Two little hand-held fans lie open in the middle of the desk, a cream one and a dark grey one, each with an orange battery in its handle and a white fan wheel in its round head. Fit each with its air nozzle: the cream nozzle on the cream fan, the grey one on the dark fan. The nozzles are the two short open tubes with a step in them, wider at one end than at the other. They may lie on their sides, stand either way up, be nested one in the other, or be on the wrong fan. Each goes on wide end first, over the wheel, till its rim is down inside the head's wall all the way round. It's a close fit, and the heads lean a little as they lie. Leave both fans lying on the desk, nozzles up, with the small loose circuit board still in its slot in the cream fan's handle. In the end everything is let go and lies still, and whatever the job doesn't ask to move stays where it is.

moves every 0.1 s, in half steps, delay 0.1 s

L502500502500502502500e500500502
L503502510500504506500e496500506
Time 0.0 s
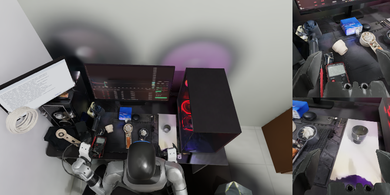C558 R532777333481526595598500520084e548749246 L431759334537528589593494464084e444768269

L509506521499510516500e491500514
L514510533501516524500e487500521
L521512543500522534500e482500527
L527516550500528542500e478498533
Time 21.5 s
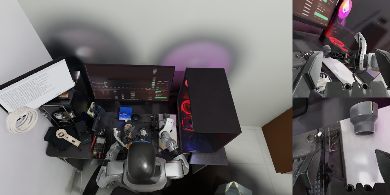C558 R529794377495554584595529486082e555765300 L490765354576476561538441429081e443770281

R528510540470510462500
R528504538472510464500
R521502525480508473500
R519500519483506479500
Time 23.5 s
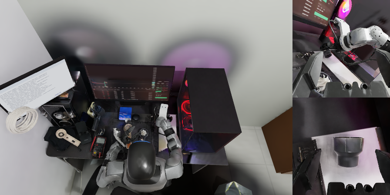C558 R537795390528573563596483476082e544752324 L490765354576476561538441429081e443770281

R502496502
hold
L502504508502498504500e500500506
L508512527507494516500e499500522
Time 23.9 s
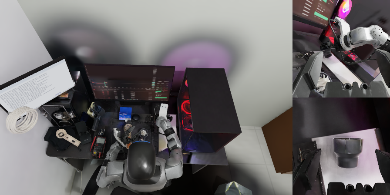C558 R537794391529572563596483476082e544752324 L490765354576476561538441429081e443770282

L515524553514486535500e497500546
L518530575525478552500e496496566
L519524587538472564500e495490580
L521508591552470569500e499482588
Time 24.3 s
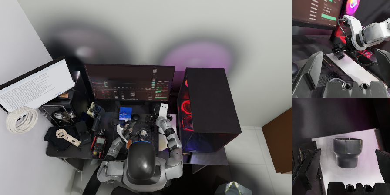C558 R537794391529572563596483476082e544752324 L492767364575485565555460427081e443770290

L523484586566472570500e501474590
L524464572574478565500e501466586
L525452554575484557500e501462578
L524450535569490546500e502462564
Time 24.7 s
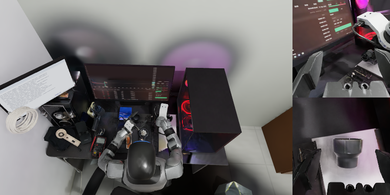C558 R537794391529572563596483476082e544752324 L497763378571486569571516431081e443765305

L519456519558496536500e501466550
L509470511539498522500e500476532
L502482508519498511500e499486516
L495488510508496502500
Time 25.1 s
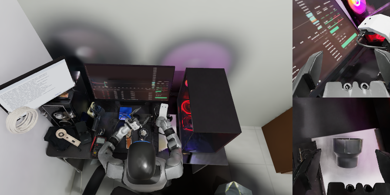C558 R537794391529572563596483476082e544752324 L502757381574480564564549441081e443760314

L491486512506496500500
L491486512506496500500
L491486512504496500500
L491484512
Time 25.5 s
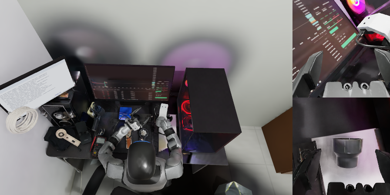C558 R537794391529572563596483476082e544752324 L502757381574480564564551442081e443760314

L493488510
L494490506
L496492504
L498496502
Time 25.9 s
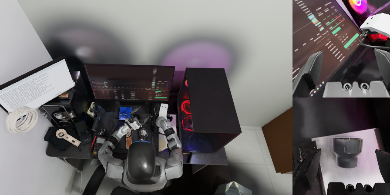C558 R537794391529572563596483476082e544752324 L501756382573480565564552444081e443760314

hold
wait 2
R504508508
R507514514500500504500
R509520517
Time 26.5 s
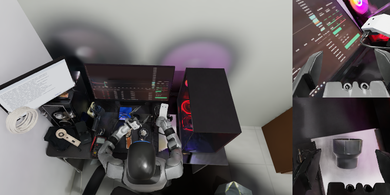C558 R538795391529572563595484475082e544752324 L501755382573479565565552444081e443760314

R505520514500498504500
R503516514
R501512512500498504500
R501512512
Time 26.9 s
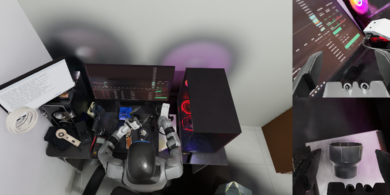C558 R540798393527573562596486475082e543750326 L501755382573479565565552444081e443760314

R499508510
R500508508
R500508508
R498506508
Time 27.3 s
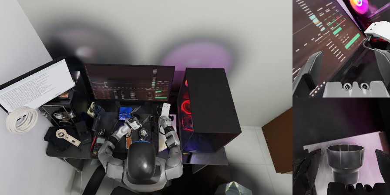C558 R541800394526574562596487475082e541749327 L501755382573479565565552444081e443760314

R498502506
R496498504
R494496504
R494496504
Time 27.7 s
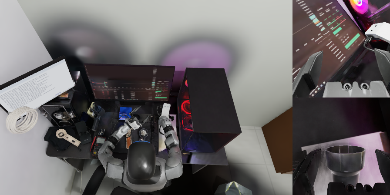C558 R541801395527574562596487475082e540748328 L501755382573479565565552444081e443760314

R496496504
R498498502
hold
hold
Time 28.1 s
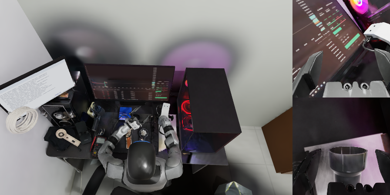C558 R540801395526574562596487475082e540748328 L501755382573479565565552444081e443760314

hold
R500500500500498502460
R500500500500498500460
R500500500500500500460
R502504498498500500460
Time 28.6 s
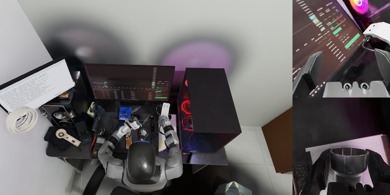C558 R540800396525573563596487476052e540748328 L501755382573479565565552444081e443760314

R500504498498500500460
R500504498500500500460
R498490498500500502490
R496476498498500504490
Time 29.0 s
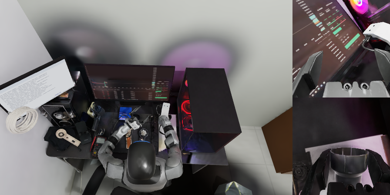C558 R540800396525573563596487476052e540747328 L501755382573479565565552444081e443760314

R482452497495504514490
R470436498493506524490
R454426499492508534490
R446424499490510539490
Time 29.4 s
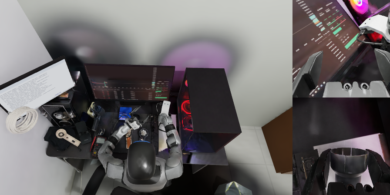C558 R537793395521577560596493474052e542746328 L501755382573479565565552444081e443760314

R442430499489512543490
R438434496487510545490
R438440494487510545490
R440444494485510545490
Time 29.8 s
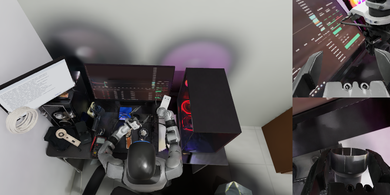C558 R528780395507584554594513467052e540740331 L501755382573479565565552444081e443760314

R440446496485510545490
R440450494485512545490
R438456494485512545490
R438454496487512547490
